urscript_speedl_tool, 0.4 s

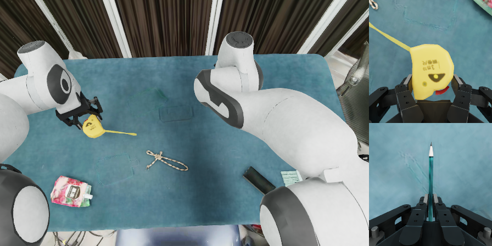R 141 812 422, -1 100 0, -63 0 -77, 7. L -342 797 312, 14 96 -25, -89 1 -45, 60. Camera 878, 0 93 36, 100 0 0

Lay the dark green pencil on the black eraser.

speedl(in_tool([0.000, 0.001, -0.005, 0.00, 0.00, 0.00]), a=5) # right
rq_move(254) # right
speedl(in_tool([0.000, 0.000, 0.000, 0.00, 0.00, 0.00]), a=5) # left
rq_move(196) # left
